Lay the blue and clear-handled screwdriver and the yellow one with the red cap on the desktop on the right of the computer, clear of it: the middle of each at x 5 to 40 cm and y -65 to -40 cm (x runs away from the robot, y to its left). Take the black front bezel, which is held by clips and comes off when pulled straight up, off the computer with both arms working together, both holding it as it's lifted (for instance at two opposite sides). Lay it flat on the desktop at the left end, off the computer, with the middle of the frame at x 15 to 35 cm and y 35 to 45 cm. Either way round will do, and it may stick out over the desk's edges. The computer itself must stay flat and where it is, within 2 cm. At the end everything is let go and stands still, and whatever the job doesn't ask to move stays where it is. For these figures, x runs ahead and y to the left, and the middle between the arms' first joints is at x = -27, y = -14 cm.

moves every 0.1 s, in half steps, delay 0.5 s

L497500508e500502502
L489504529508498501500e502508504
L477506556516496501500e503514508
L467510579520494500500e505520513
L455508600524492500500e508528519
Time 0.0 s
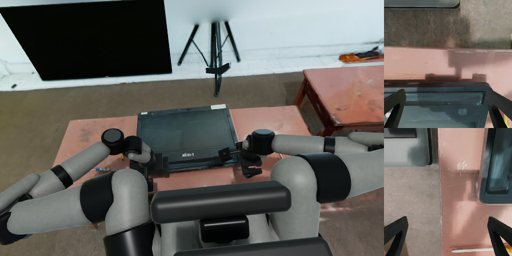C551 R545695357501600498492502600089e604607310 L456694348500600499400500490089e400621287

L447506614528492501500e510532523
L438500625530490501500e514534527
L430500624530490501500e515536530
L425500620530490503500e519536532
L420502609526492502500e521536536
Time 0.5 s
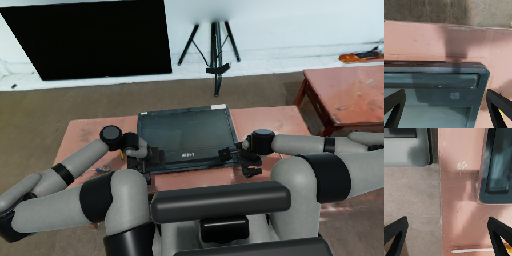C551 R545695357501600498492502600089e604607310 L447696366497599516401499484089e402626291

L419506597520492502500e525536538
L420510583516490503500e529536539
L429518568512492501500e531534539
L437528550508492499500e531530537
L443534535502492498500e531526535
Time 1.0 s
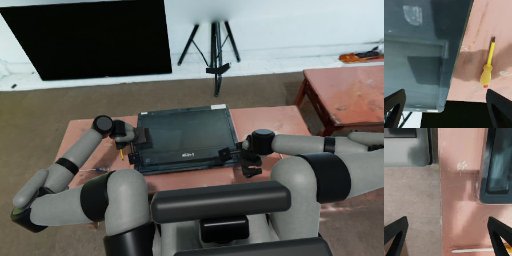C551 R545695357501600498492502600089e604607310 L428697394490592538403500476089e405633297

L456538524498494498500e531522535
L468538515496496496500e529518531
L479536506494498495500e526516524
L486532499494498495500e520512520
L494526497496498496500e515508513
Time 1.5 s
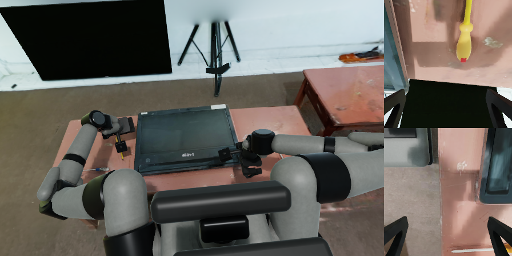C551 R545695357501600498492502600089e604607310 L407702410482587546406498467089e412641306

L500518496e509506507
L500508498e506502505
L500504498
L500504496
L500502496
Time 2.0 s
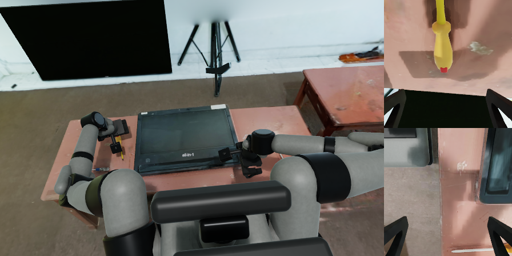C551 R545695357501600498492502600089e604607310 L400710412481588543407498464089e417644312

hold
hold
hold
L502502498
hold
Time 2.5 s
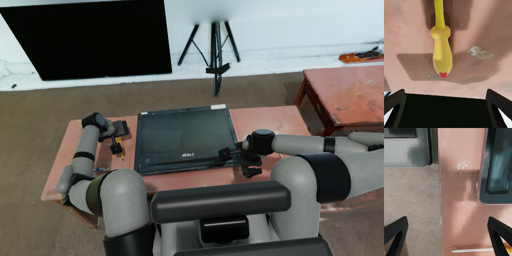C551 R545695357501600498492502600089e604607310 L400711412481588543407498464089e418645312

hold
hold
hold
R500500500500500500460 L502504500498500498466
R500500500500500500460 L502510500498498498466
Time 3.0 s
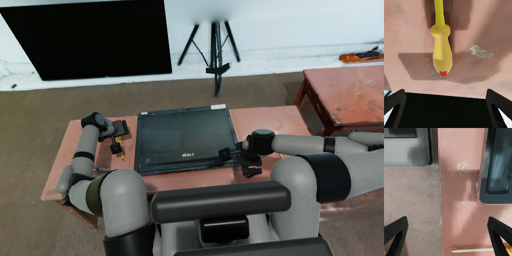C551 R545695357501600498492502600089e604607310 L400711412482589543407498464089e418645312

R500500500500500500471 L502510500500498500481
R500500500500500500492 L502506502
Re492482503 L498506504
Re489478505 L498508504
R497494508 L502510504502496500500
R495496508 L499510506
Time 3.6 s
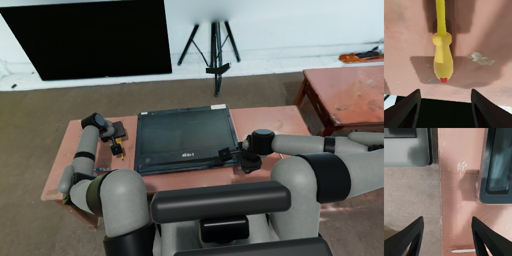C551 R545695357501600498492502600044e604606310 L401713412484590541407500463054e419645313

R498504496 L497512506
R500502496 L495510508
L497506510
Re490480503 L497506510
Re489480505 L495506510
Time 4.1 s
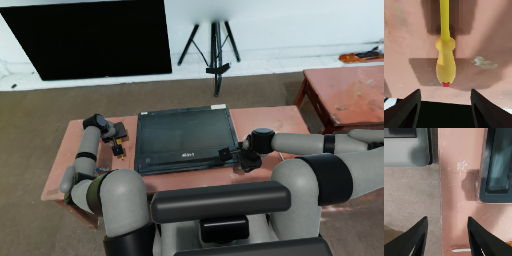C551 R546695357501600498492502600044e603604310 L402715411484590540407500463055e419646313

R499496506 L495506508
R497496506 L497506510
R500504496 L497508510
R502502496 L497508508
R500502498 L497504510
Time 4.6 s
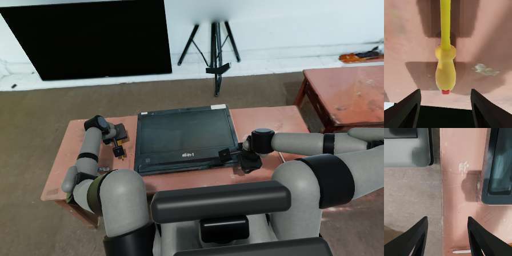C551 R546696355501600497492503600044e602603311 L401717411484590540407500462055e420646314

Re492484503 L497506510
Re492484503 L497508510
R498496504 L499504510e501488508
R497496506 L499504510e501486508
L495500514
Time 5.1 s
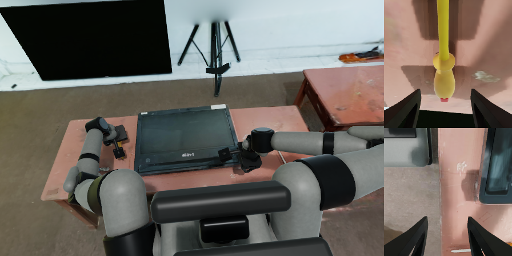C551 R545695357500600499491501600044e602602311 L401719411484590540408500462055e421647314

R502502498 L487498513506496503500
L493498511504498502500
L499500514
Re492488501 L497500514506498503500
Re492486503 L495502514506498503500
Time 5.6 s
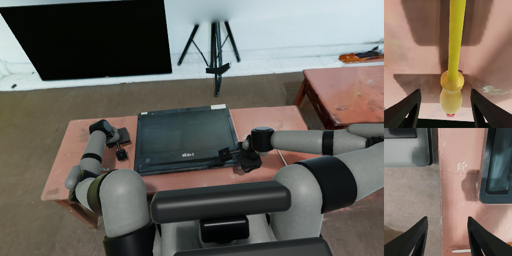C551 R545695357500600498492502600044e601600311 L402723410485591539407500463055e422646315

R500500500 L500500500500500500500
L500500500
R502502496
R502502498
R502502498 L498498500
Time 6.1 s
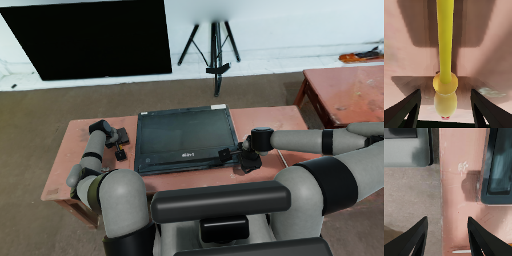C551 R546696356501600498491502600044e600599311 L402724411484591539407500462055e423645317

R502502496 L498494500
R502502496 L498494502502500502460
L498496502500500502460
L496500500500500502460
L498502500500500502478
L498502498500500500478
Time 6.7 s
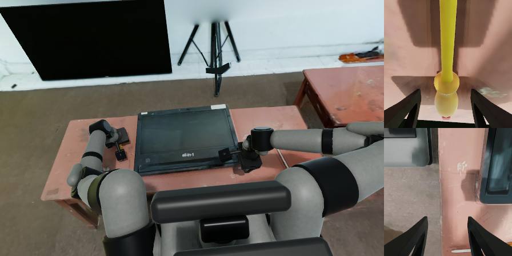C551 R545695356501600499491501600044e600599311 L402724411485591539408501462055e423645317

L498500500500500500478
hold
hold
hold
hold
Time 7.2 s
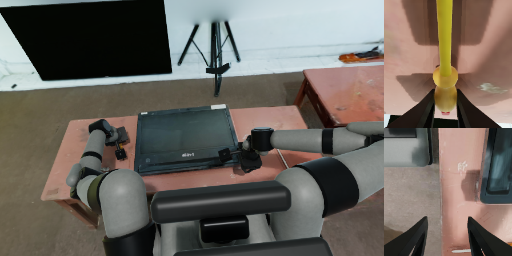C551 R545695356500600498491502600044e600598311 L402723411485591540408501462023e421644316

L498490500
L498482500
L502454500
L506432501
L506416501
L500412500
L498434498
L500456500
L502476500
L504486502
L504490502
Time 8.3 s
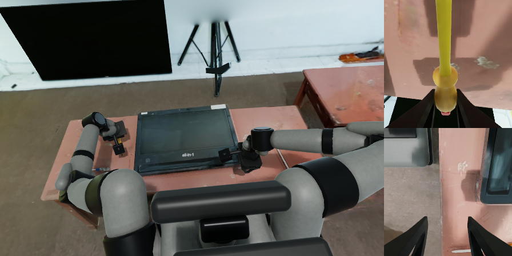C551 R545695356500600498491502600044e600598311 L403708410485591539408501462023e417642313

L504490502
L504490504
L502494502
L500496502
hold
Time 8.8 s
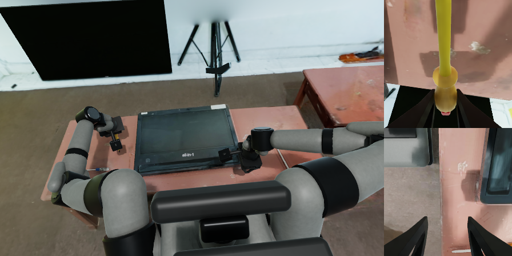C551 R545695356500600498491502600044e600598311 L403704410484591539408500462023e415640311

hold
L514500501502502496490e498506496
L552506503508506481490e497518488
L600512499514510461490e494532473
L639516491517514443490e494548461
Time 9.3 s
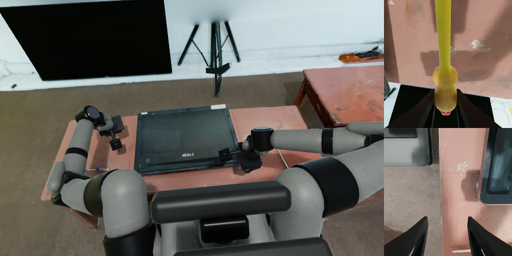C551 R545695356500600498491502600044e600598311 L403703410484591539407500462023e415641310

L662500481520514432490e494556451
L672470470523514424490e495558441
L667448455523512420490e496556435
L648436443519510421490e498550434
L624428435515510427490e500544438
L594426440512506437490e503534446
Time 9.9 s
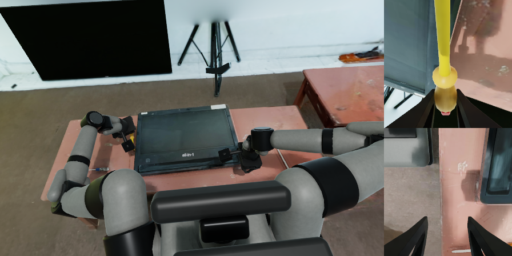C551 R545695356500600498491502600044e600598311 L432702409524584548411539476023e414647304

L562440456507502450490e502524456
L532464475503500470490e502514474
L506488497501496488490e501506488
L495496508500494496490
L495496510502494496490
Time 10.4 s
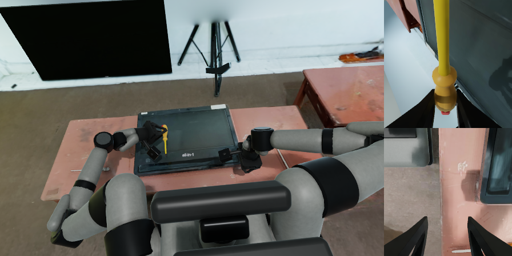C551 R545695356500600498491502600044e600598311 L470683393575542551453588496023e413658290

L495496510502494496490
L495498510502494498490
L495498510500494498490
L497500506
L498500504
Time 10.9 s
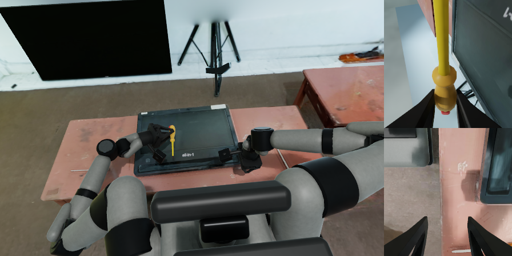C551 R545695356500600498491502600044e600598311 L475678389580532550464593498023e413661286

hold
hold
hold
hold
R495500508504496500500e500500500
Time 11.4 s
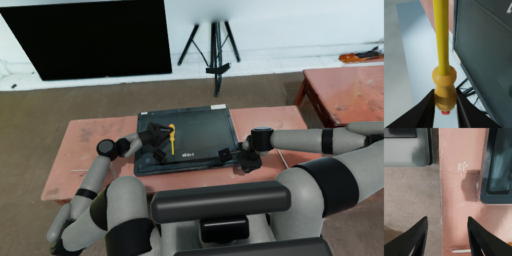C551 R545695356500600498491502600044e600598311 L474678390580531552465594497023e413661286

R480494526516482505500e498498500
R457486548531466511500e498494498
R438474561543454516500e498490496
R419462553549444519500e499490494
R407456534548438521500e499488494
R405454511542440522500e499488494
R414456492532444519500e499490494
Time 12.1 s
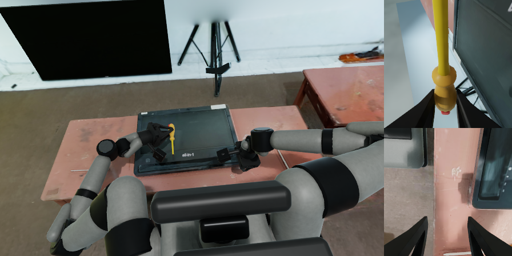C551 R541694361495599509479490597044e600598311 L474678390579531552465594497023e413661286

R433464484525456514500e498492496
R461480484515474509500e498496498
R485494493506490505500e500498498
R496496500
hold
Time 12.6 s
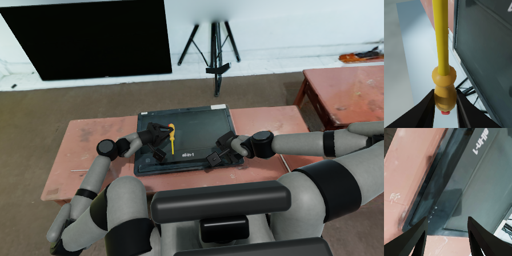C551 R518684368465586536441450564044e599596310 L474678390579531552465594497023e413661286

hold
hold
hold
R493498505502496500500e498502504
R480496516508488505500e495508514
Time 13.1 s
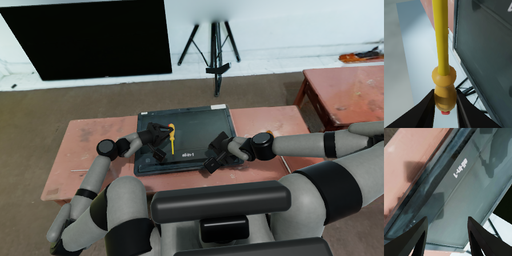C551 R514682366457582537437443553044e599595310 L474678390579531552465594497023e413661286

R461494527513478513500e492516525
R446492537516472518500e487526537
R433494532516464522500e482534547
R423492527516458528500e477542552
R424492519513456529500e473546552
R427494509511456531500e469550551
R434492500507456531500e465554549
R444496493501458528500e466554543
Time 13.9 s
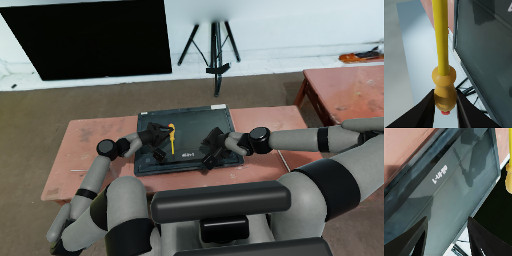C551 R503678373439571535436430531044e596599316 L474678390579531552465594497023e413661286

R455496490498464526500e466552537
R465500487494470524500e467548531
R475500486492476519500e472540524
R485500491493482515500e478530516
R490500495495490510500e485520511
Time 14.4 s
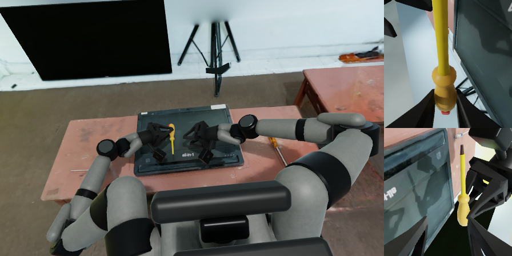C551 R486675376413549511451413500044e589610328 L474678390579531552465594497023e413661286

R494504497e494510503
R496504498
hold
hold
hold
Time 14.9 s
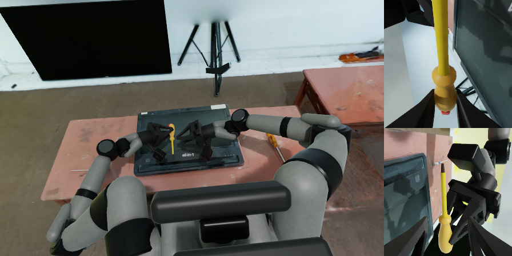C551 R481674374407535491465406497044e583618333 L474678390579531552465594497023e413661286

hold
hold
hold
hold
R492506499
R482512498
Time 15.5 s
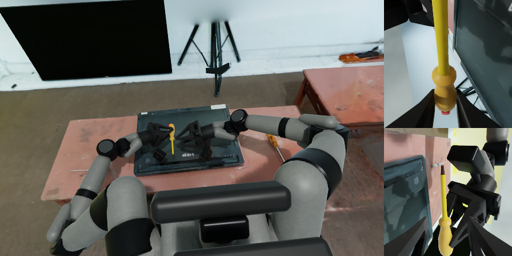C551 R481674373407534490466406497044e582619334 L474678390579531552465594497023e413661286

R474516498
R472516499e500546500
R476516500e504550496
R483518492
R487520489
R488506495
R490506497e502524496
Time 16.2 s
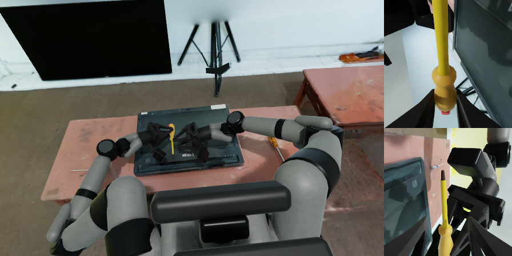C551 R476676374406534491466406496044e581622335 L474678390579531552465594497023e413661286

R492508499e505528494
R491510493
R493512491
R491508493
R495506493500498498460
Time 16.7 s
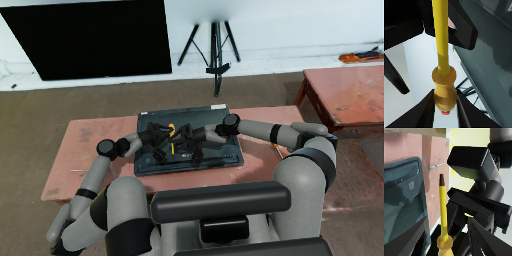C551 R473678374406534491466406496044e580629335 L474678390579531552465594497023e413661286

R498506498500500498460e502512496
R500504498500500498471e504510496
R502504496500500498492
R500502496
R498502496
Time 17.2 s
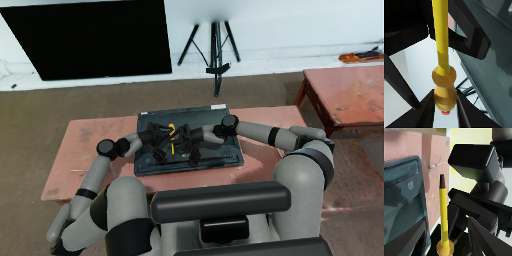C551 R471678373406533491467406496029e580633334 L474678390579531552465594497023e413661286

hold
hold
hold
hold
hold
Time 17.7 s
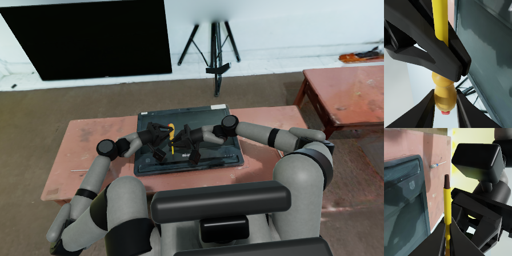C551 R471679373406534491467406496003e580634334 L474678390579531552465594497023e413661286

L500500498500500500530
L500500498500500500530
L502502500500500500525
L500502500500500500506
L500500500
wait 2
